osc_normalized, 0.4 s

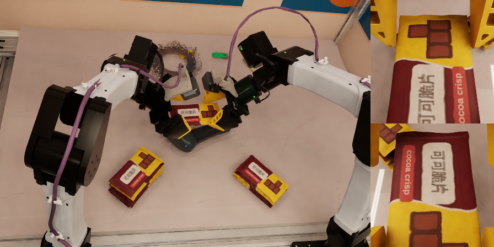R 328 -24 150, -6 70 -71, 100 6 -2, 66. L 324 45 150, 2 -78 -62, -100 -6 4, 92. Camera -239 205 887, 58 -18 -80, -10 -98 14

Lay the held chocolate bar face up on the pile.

[-0.128, -0.131, -0.027, -0.005, 0.004, -0.012, 0.46, -0.156, 0.203, 0.032, 0.011, 0.005, 0.154, -1.00]
